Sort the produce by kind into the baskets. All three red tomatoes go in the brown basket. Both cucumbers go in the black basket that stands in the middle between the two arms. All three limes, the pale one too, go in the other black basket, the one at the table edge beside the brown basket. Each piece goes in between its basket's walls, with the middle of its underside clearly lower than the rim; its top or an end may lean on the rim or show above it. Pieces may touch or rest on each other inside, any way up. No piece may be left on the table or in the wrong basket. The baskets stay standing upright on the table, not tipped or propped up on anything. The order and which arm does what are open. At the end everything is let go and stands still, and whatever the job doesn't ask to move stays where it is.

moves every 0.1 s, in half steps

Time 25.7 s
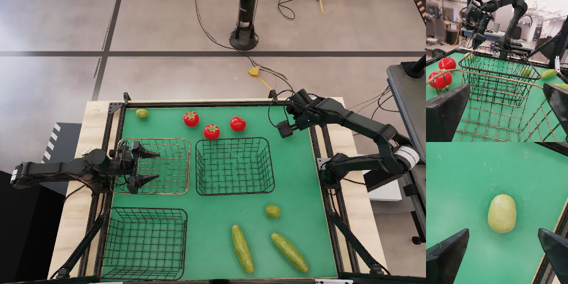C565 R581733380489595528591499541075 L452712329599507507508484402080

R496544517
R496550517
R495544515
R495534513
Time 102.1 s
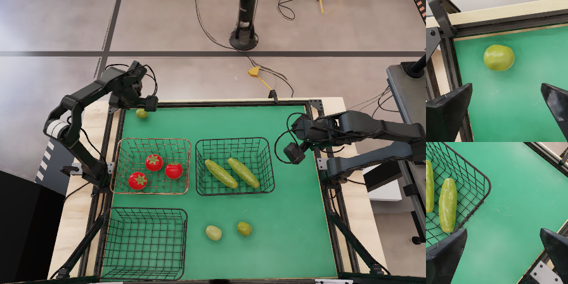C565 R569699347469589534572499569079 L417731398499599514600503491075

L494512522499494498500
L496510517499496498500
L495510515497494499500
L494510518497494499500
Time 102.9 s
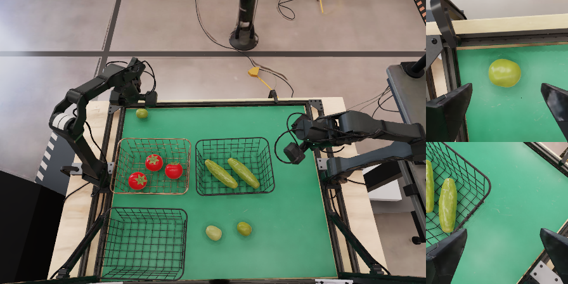C565 R569699347469589534572499569079 L416734403499599512600501497075

L498506510
L497504508499498498500
L498504505
hold
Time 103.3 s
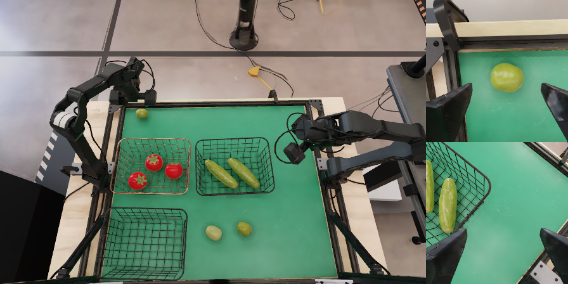C565 R569699347469589534572499569079 L415735405499599512600501499075

hold
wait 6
L505520496498498501505
L507542491498498501505
L505550491
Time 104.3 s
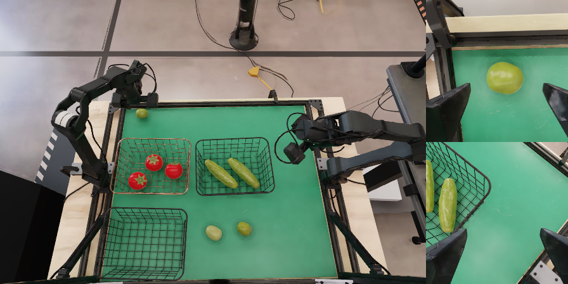C565 R569699347469589534572499569079 L416740404499599511600501500079

L502546495
L500536500
L499530503
L499524503
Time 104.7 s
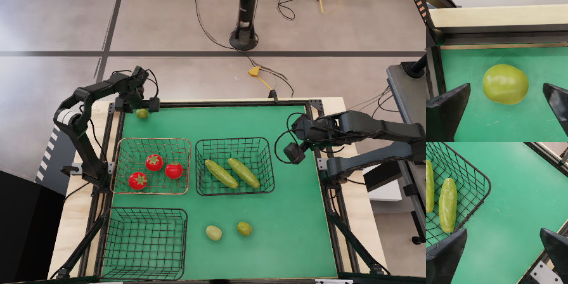C565 R569699347469589534572499569079 L416747404499599511600501500079

L501520502
L501514502
L501512502
L500508500500500500460
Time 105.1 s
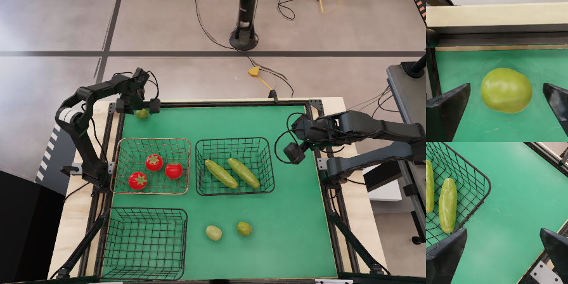C565 R569699347469589534572499569079 L416750404499599511600501500073

L500504500500500500460
L499502498500500500460
L500500500500500500472
L499502498498500501472
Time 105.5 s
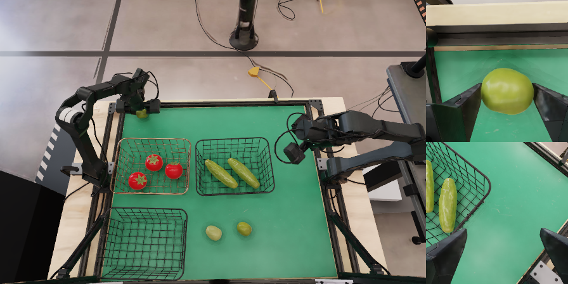C565 R569699347469589534572499569079 L416750404499599511600501500052

L500500500500500500472
L501474497
L499450492
L503434475500502500490
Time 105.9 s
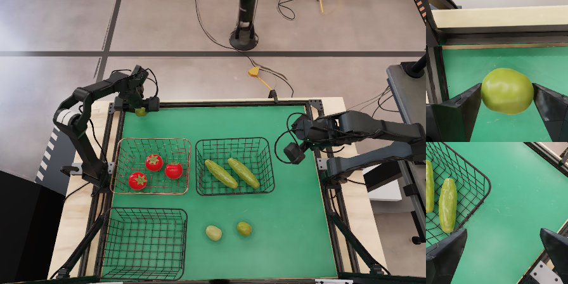C565 R569699347469589534572499569079 L416744403499599511600501499052

L507432458500506500490
L506458472
L501486491
hold
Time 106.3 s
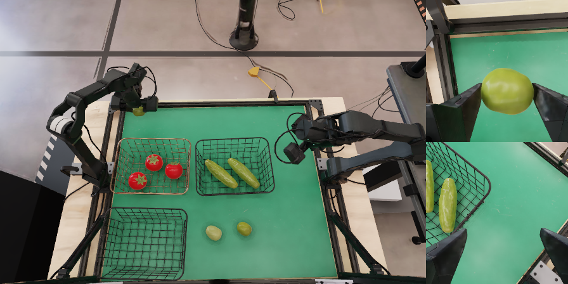C565 R569699347469589534572499569079 L417736399500599511600501497052

hold
hold
L503484477500502500490
L507466454502506499490
L509458442502508499490
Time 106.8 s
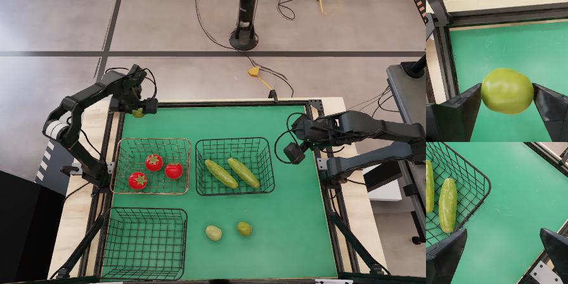C565 R569699347469589534572499569079 L418732393500599512600501494052

L507458443502508499490
L509458444502508499490
L508458440501508497490
L508462440501510497490
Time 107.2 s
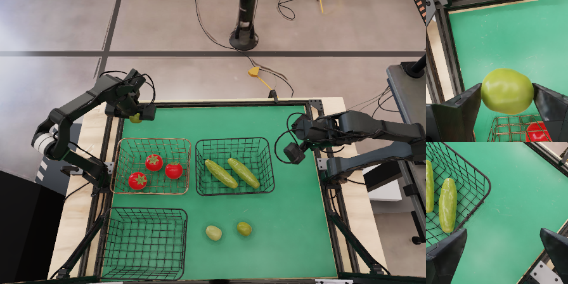C565 R569699347469589534572499569079 L419723382502599513599500488052

L507464439500510500490
L509466438500508500490
L508466436500508500490
L508472436502508499490
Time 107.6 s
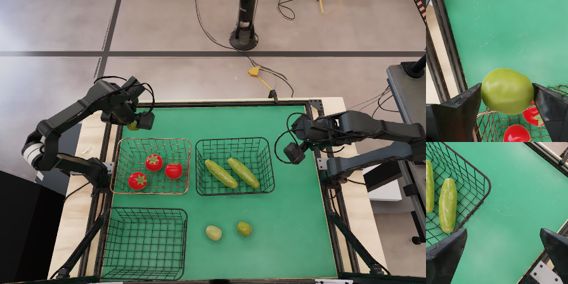C565 R569699347469589534572499569079 L421717369502599513598500482052

L509476433502508499490
L511480433499508498490
L508484432499508498490
L510488431500510500490
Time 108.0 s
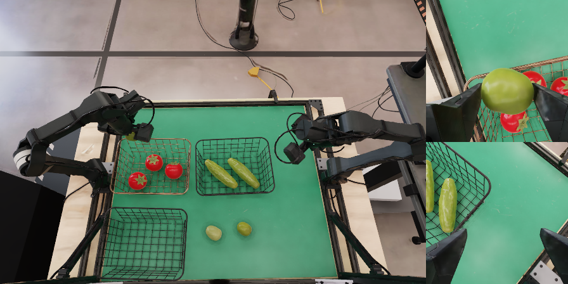C565 R569699347469589534572499569079 L423712356504599513597499476052

L512492430500510500490
L512496430498508501490
L512500430497508499490
L512502430497508499490
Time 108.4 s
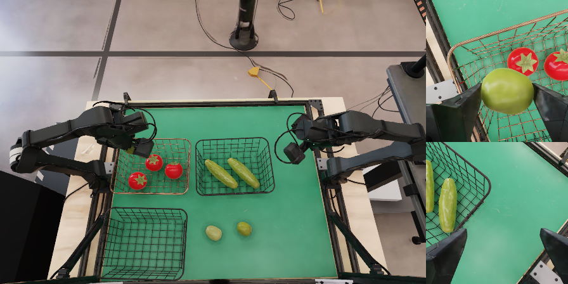C565 R569699347469589534572499569079 L425712344504599513596500471052

L510502429500508500490
L510502429500508500490
L508502430498508501490
L510502431498506501490
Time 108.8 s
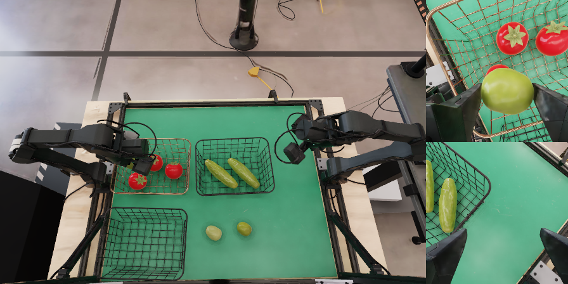C565 R569699347469589534572499569079 L427712330505599513594500465052

L510500431500508500490
L510498429498508501490
L510498429498508501490
L510498429499508503490
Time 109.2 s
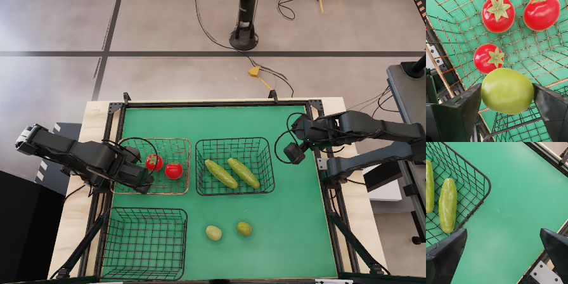C565 R569699347469589534572499569079 L429712314505599513591501459052

L508498430501508502490
L508500430501506502490
L505502429502506504490
L505506429502508506490
